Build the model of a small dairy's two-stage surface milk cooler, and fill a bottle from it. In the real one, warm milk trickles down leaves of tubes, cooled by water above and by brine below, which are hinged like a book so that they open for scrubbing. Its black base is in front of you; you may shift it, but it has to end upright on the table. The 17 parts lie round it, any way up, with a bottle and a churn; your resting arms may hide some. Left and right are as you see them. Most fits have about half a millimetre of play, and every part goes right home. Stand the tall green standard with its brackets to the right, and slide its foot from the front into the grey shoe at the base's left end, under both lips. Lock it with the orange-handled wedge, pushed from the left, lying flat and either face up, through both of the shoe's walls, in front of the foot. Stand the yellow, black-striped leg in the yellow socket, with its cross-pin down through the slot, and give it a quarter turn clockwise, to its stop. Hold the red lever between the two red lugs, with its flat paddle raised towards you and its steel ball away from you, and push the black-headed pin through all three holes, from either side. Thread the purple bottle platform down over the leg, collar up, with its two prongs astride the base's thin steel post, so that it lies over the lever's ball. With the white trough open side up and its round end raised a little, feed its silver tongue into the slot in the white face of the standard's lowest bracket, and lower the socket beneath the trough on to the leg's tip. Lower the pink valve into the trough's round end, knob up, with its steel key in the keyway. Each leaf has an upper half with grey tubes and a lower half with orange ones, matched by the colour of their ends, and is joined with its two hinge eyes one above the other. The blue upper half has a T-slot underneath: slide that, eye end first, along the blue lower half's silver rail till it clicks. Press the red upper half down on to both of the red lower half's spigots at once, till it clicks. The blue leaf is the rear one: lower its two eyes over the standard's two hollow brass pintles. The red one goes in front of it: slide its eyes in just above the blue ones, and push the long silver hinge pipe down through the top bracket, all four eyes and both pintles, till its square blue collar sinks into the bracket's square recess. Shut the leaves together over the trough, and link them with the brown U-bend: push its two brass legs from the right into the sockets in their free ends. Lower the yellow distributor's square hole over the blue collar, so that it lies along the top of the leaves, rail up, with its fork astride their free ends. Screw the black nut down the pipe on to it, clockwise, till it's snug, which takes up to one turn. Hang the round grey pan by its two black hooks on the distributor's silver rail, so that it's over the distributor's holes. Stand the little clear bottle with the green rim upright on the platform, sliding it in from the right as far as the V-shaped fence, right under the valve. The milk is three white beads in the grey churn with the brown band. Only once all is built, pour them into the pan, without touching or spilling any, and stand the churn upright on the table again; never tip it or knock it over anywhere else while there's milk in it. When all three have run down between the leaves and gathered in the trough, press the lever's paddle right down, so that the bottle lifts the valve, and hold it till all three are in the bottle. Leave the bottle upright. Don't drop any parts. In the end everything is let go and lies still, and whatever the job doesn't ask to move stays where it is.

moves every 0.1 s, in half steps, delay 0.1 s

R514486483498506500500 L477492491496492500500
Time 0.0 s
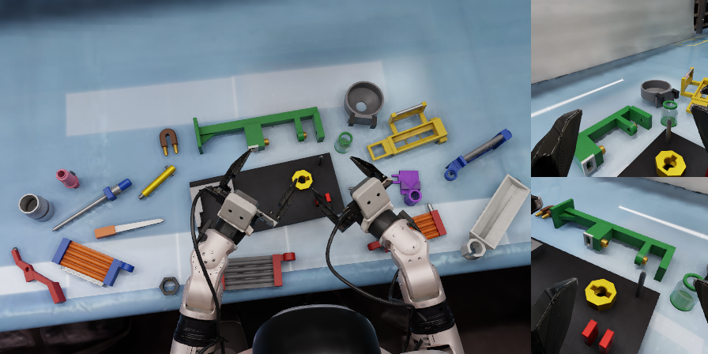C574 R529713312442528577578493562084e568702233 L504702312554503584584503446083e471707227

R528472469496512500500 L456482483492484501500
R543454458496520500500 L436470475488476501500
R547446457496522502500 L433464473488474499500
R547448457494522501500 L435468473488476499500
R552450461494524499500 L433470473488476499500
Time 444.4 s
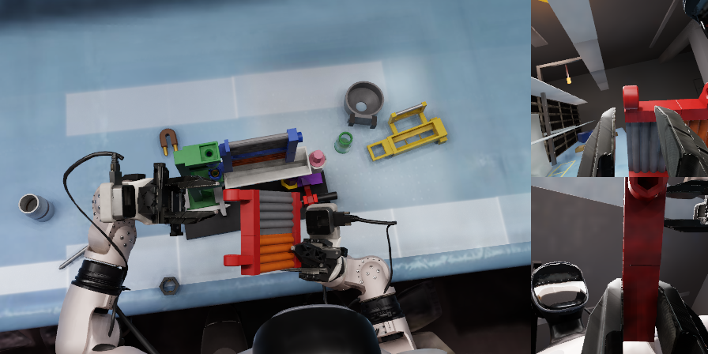C574 R507671274446416510417555509019e552706236 L485652285584446490502521402028e440682244

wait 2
R493504505507510493490 L499524492499494506500
R487506513516520482490 L498546484501490512500
R486508517519526478490 L499562474502488516506
R488508517519526478490 L499566470506486519506
R490508517516524482490 L499568472506486519500
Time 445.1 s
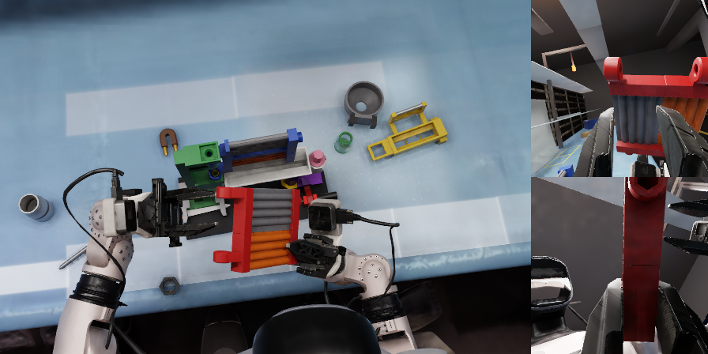C574 R506672275440420509423560522019e552706237 L484661283588452497507519402032e439683239

R490508517516524482490 L495570475504486523515
R492508519518524482490 L490572477501484526515
R494508519516524482490 L490570481499484526508
R494506521520526480490 L483566494497482530512e495498469
R495506524523530476490 L473564507492480535511
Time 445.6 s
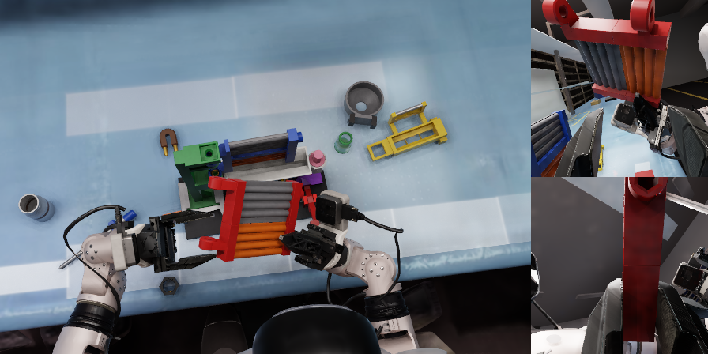C574 R504673279432427510437565542019e552706237 L482677278595468508515520403051e437684230

R495506528527534475490 L464554520486478539516
R497506528527534475490 L461544528482478538511
R495506528529534475490 L460536534478478536516
R495504526529532475490 L460532536478480536512
R493504523531530475490 L457526540476480536508
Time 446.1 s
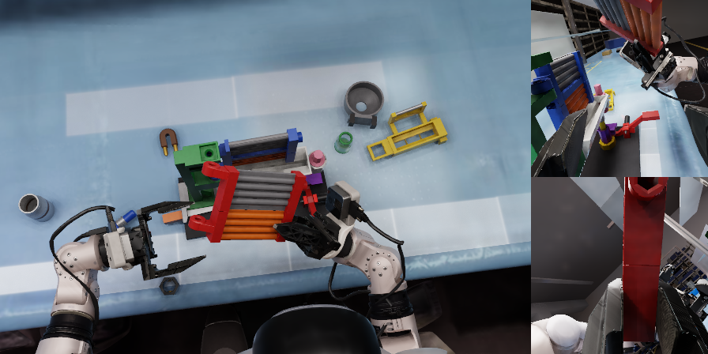C574 R502674284423438514460564566019e553706238 L475688283597498525525514404077e434678227

R494504521533530475490 L455526541476480536500
R492504517535528476490 L457526540476480534500
R489502513535526476490 L460524538478480532500
R485502506537524476490 L473518523484488520500
R484504500539522476490 L485512508491494509500
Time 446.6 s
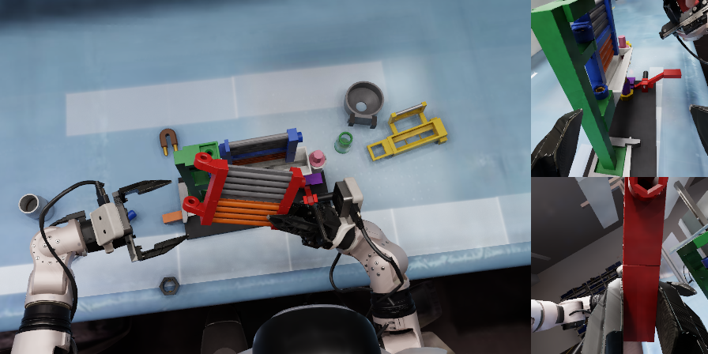C574 R501675287416448516485550585019e554706239 L467692291590527535535507406082e432671230

R484508496539522476490 L492506501
R485512494539522476490 L496500502
R491520493537524476490
R497526494537528478490
R507538493530532479490
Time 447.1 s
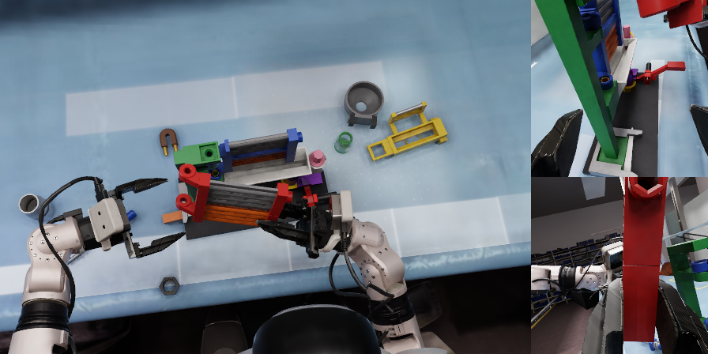C574 R498678286411459518507526596019e554706237 L465693292588530536536506407082e432670230

R513544493528536479490
R519544492522534480490
R519538494518530484490
R517532494511524487490
R513524495509520491490
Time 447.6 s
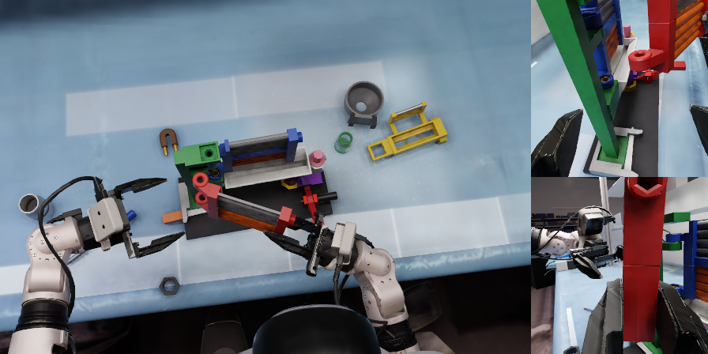C574 R501688285411469533532510594019e555706226 L465693292588530536536506407082e432670230

R510522497507516493490
R508518497507514495490
R506516497505512494490
R507516495505510494490
R507516495505510494490
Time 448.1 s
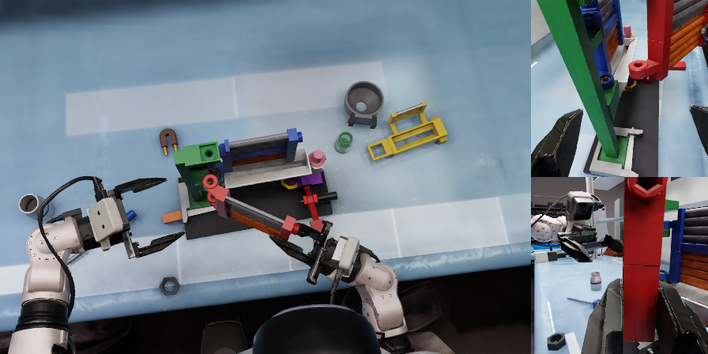C574 R504692284413472541542504591019e554705221 L465693292588530536536506407082e432670230

R507516495505510494490
R504512496505508494490
R502506498502506496490
hold
hold
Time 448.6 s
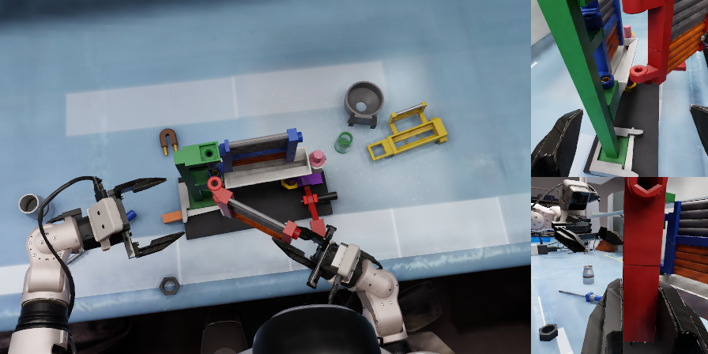C574 R505695284415474545546501589019e554704219 L465693292588530536536506407082e432670230

hold
hold
hold
hold
hold
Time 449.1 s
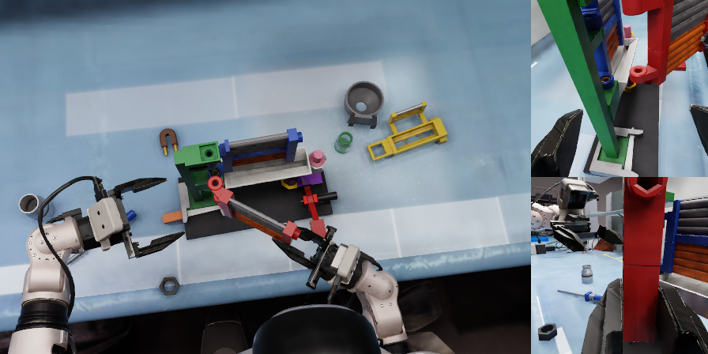C574 R505695284415474546547501588019e554704219 L465693292588530536536506407082e432670230

hold
R499500506
R499500512
R498500514500500502490
R498504516
R498504516
R500502514
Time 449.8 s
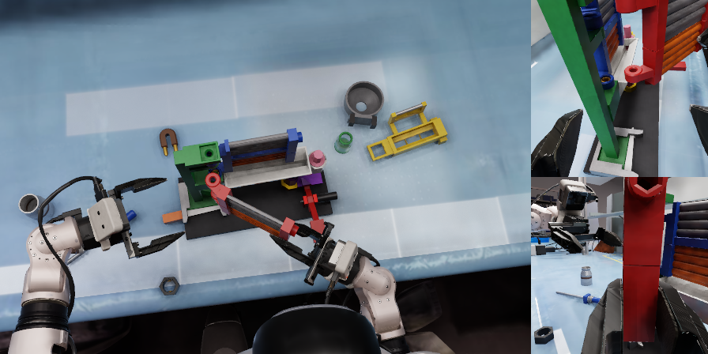C574 R504694285415473545547500589019e553705220 L465693292588530536536506407082e432670230

R503502510
R503502506
R503500506
R502500504
R502500504
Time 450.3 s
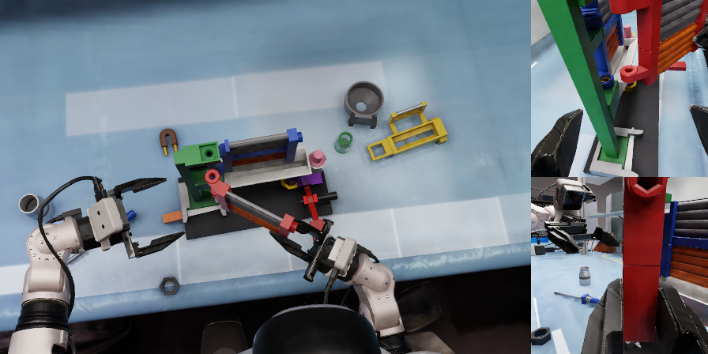C574 R504694286415473545547500588019e553705221 L465693292588530536536506407082e432670230

hold
hold
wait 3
R502502502
R502502502
hold
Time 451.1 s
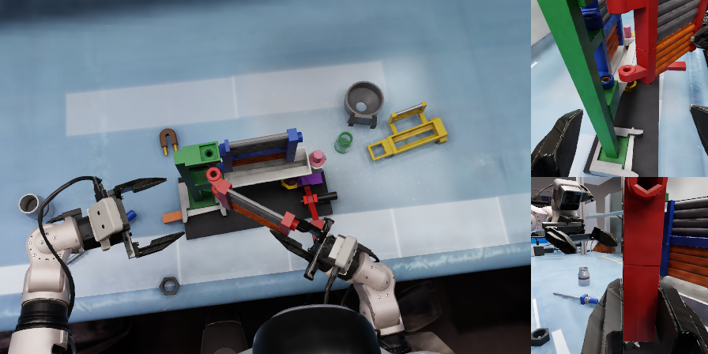C574 R504695287415473546547501588019e553705222 L465693292588530536536506407082e432670230

hold
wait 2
R500500502
R498500504
R497500508
R497500510
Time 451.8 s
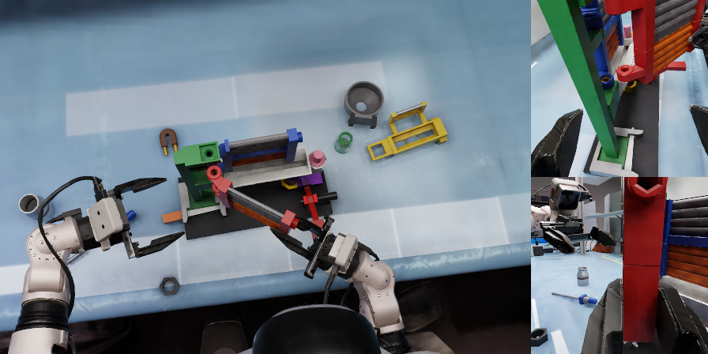C574 R504695288415473545547501588019e553705223 L465693292588530536536506407082e432670230

R497502510
R497502510
R497502510
R497502510
R497502508
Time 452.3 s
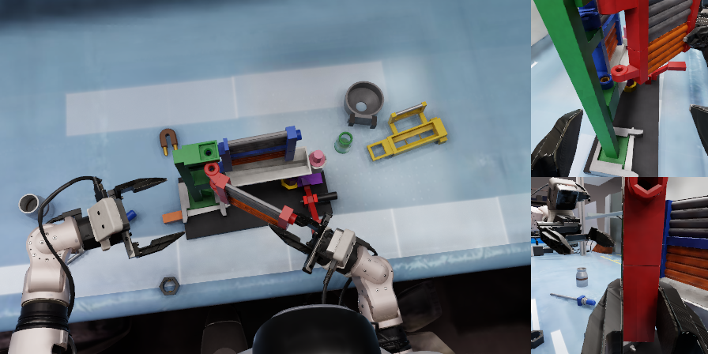C574 R503695289415473545547500588019e553706224 L465693292588530536536506407082e432670230

R498502504
hold
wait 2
R497500506
R497500512500502502490
R496502514
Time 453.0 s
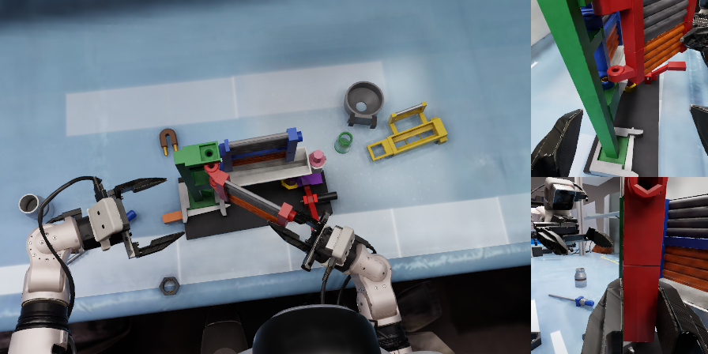C574 R503695291415472545547501588019e552706226 L465693292588530536536506407082e432670230

R496500516
R496500514
R496500514
R499500510
R500500504
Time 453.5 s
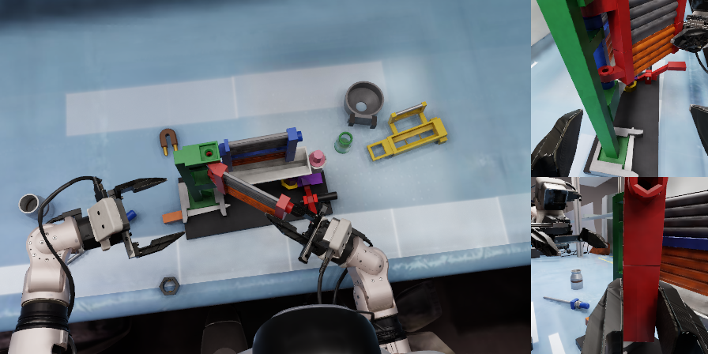C574 R502695294416472546547501588019e552706228 L465693292588530536536506407082e432670230

hold
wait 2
L504524500487500509500
L506548505474502517500
L504570502465502526500
L500578498463502528500
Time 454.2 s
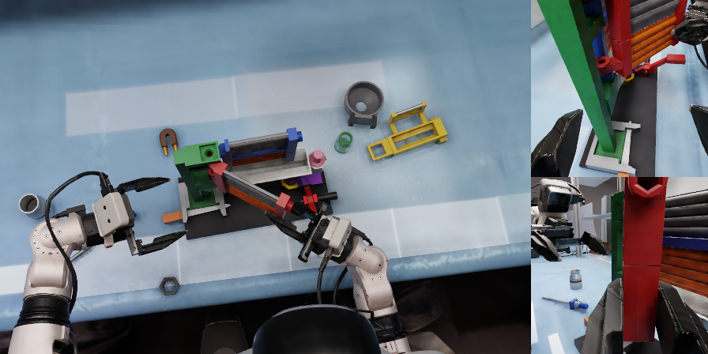C574 R502695294416472546548502588019e551706229 L466696293587538533535500406082e432670232

L492580495462500532500
L489574495464500534500
L481570494466498537500
L477568493468496537500
L470560495472494539500
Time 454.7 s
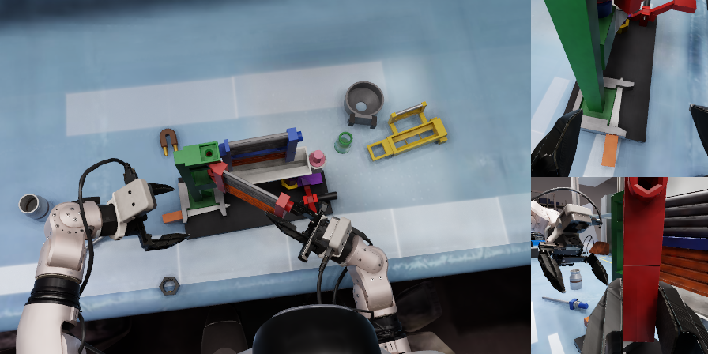C574 R502695294416472546548501588019e551706229 L464710293574564520537486408082e433670238

L464554496473494541500
L458548497475492542500
L454544499477492542500
L448536500479490544500
L443528502483490546500
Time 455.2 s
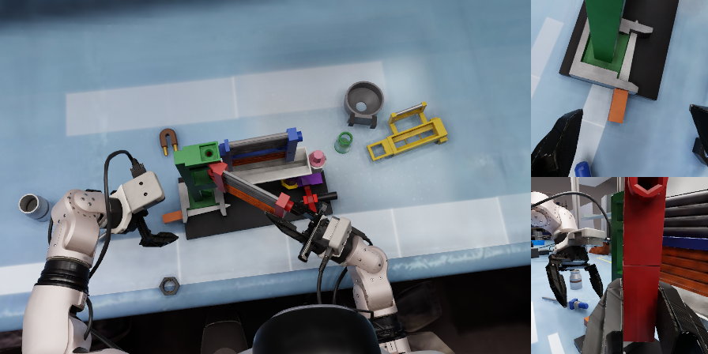C574 R502695294416472546548501588019e551706229 L457719293552585510546482413082e435669244

L439520503485490547500
L439516503487488545500
L457512503493492531500
L462508502495494528500
L463504506497494526500
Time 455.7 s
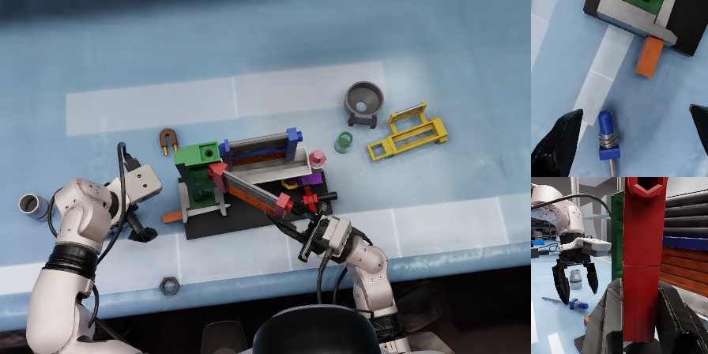C574 R502695294416472546548501588019e551706229 L446722294525597504557489418082e436667248

L465500508497494526500
L469502507498494522500
L479502506498498516500
L485506504499500512500
L487510507499500510500
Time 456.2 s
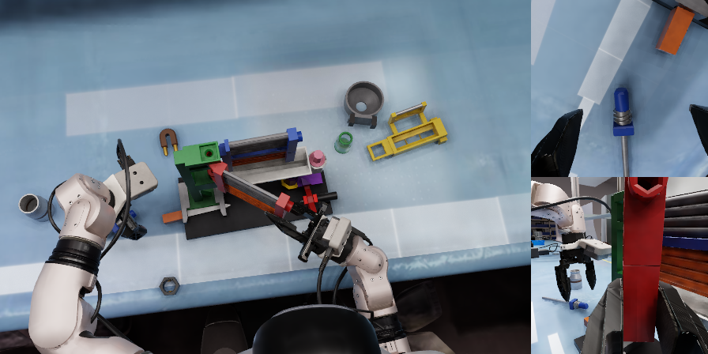C574 R502695294416472546548501588019e551706229 L440723294512599503561495421082e437666249

L487514507501498510500
L487514509501498512500
L487514507501500512500
L490510503499500510500
L492504503501502506500
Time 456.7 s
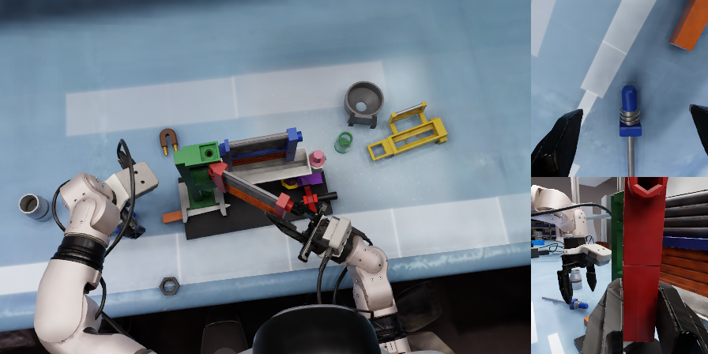C574 R502695294416472546548501588019e551706228 L439725295507600503562498422082e438667251

L496504502
L498502502
L498502502
L496500504
L498500502
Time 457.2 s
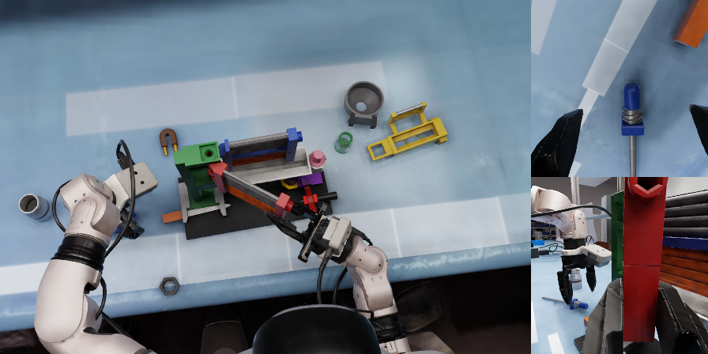C574 R502695294416472546548501588019e551706228 L438726295506600503562499422082e438667251

hold
hold
hold
L502516502500500500460
L502528502498500500460
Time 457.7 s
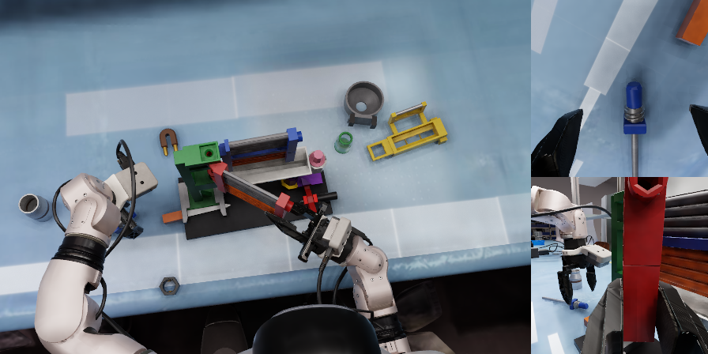C574 R502695294416472546548501588019e551706228 L438726295505600503562500421075e438668251

L500530502498500500463
L494524499500500502483
L496522498500500502494
L498520500
L498512500
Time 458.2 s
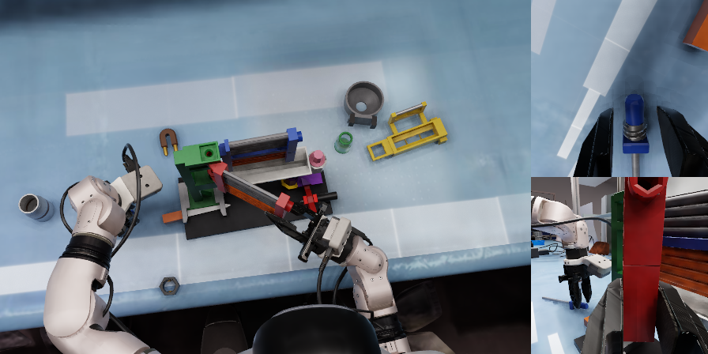C574 R502695294416472546548501588019e551706228 L438731296505600503561499421032e440671252

L496512500
L498516498
L498518500
L498512498
L498506500
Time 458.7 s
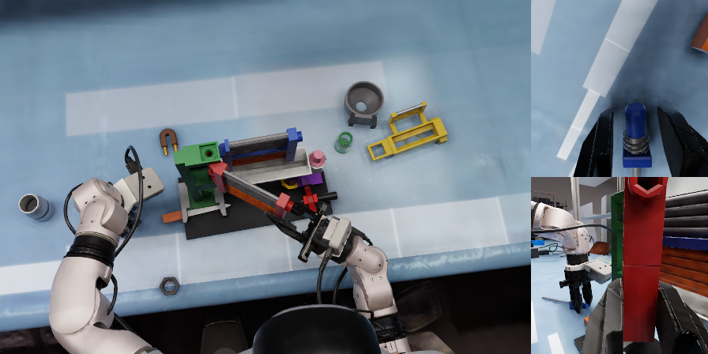C574 R502695294416472546548501588019e551706228 L439734296505600503561499421032e440672252

L496502498
L496502498
L496502498
L496502498
L496502498
L496502498
L496502498
L498502498
L498502498
L498502498
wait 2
L498502498500500500468
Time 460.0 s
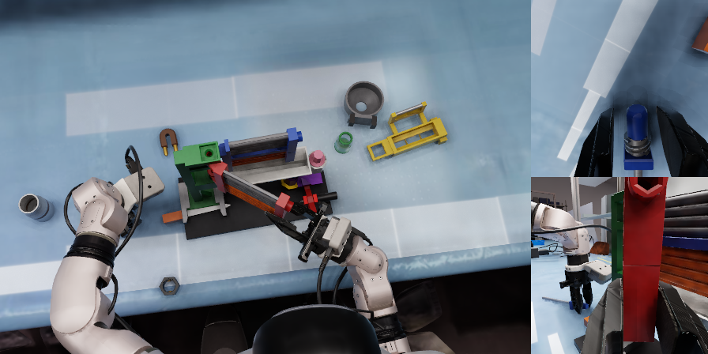C574 R502695294416472546548501588019e551706228 L438734296505600503561500421031e441672252

L498502498500500500468
L505502494496500498483
L505502494496500498486
L505502494498500498486
L504502498498500498486
